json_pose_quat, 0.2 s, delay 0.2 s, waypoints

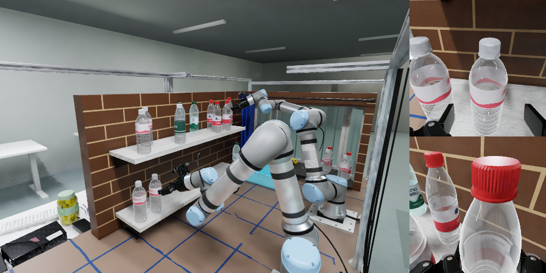R 797 -411 594, 74 52 -42, 58 -82 0, 61. L 678 364 259, 89 13 -43, 15 -99 0, 88. Camera -125 1032 774, 61 -76 -22, -78 -62 0
{"right": {"position": [0.797, -0.411, 0.594], "rotation": [0.163, -0.804, -0.256, -0.511], "gripper": 0.061}, "left": {"position": [0.678, 0.364, 0.259], "rotation": [0.040, -0.842, -0.062, -0.534], "gripper": 0.088}}

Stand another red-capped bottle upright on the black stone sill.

{"right": {"position": [0.767, -0.430, 0.597], "rotation": [0.165, -0.803, -0.254, -0.513], "gripper": 0.022}, "left": {"position": [0.678, 0.365, 0.259], "rotation": [0.042, -0.841, -0.061, -0.535]}}
